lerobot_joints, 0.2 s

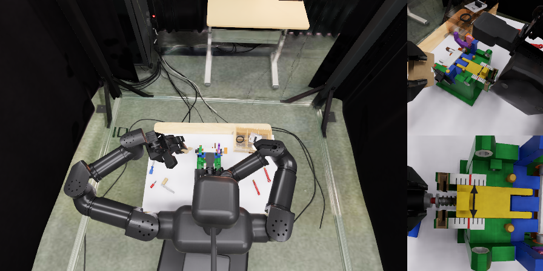R joints -92 -19 123 -133 -155 -31 -69, 291 8 74, 26 -1 -97, 1 -100 1, 23. L joints -103 76 -106 -125 5 -15 -52, 390 148 255, 20 -56 -81, -40 70 -59, 23. Camera -88 36 1337, 46 1 -89, 3 -100 1
{"right_j1.pos": -91.6, "right_j2.pos": -18.5, "right_j3.pos": 123.1, "right_j4.pos": -132.8, "right_j5.pos": -155.3, "right_j6.pos": -31.1, "right_j7.pos": -69.4, "right_grip.pos": 22, "left_j1.pos": -103.1, "left_j2.pos": 75.7, "left_j3.pos": -106.4, "left_j4.pos": -124.7, "left_j5.pos": 5.4, "left_j6.pos": -15.3, "left_j7.pos": -51.8, "left_grip.pos": 22}

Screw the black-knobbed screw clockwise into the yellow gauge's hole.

{"right_j1.pos": -91.4, "right_j2.pos": -19.0, "right_j3.pos": 122.6, "right_j4.pos": -132.7, "right_j5.pos": -156.2, "right_j6.pos": -30.3, "right_j7.pos": -68.9, "right_grip.pos": 0, "left_j1.pos": -103.1, "left_j2.pos": 75.7, "left_j3.pos": -106.4, "left_j4.pos": -124.7, "left_j5.pos": 5.4, "left_j6.pos": -15.3, "left_j7.pos": -51.8, "left_grip.pos": 0}
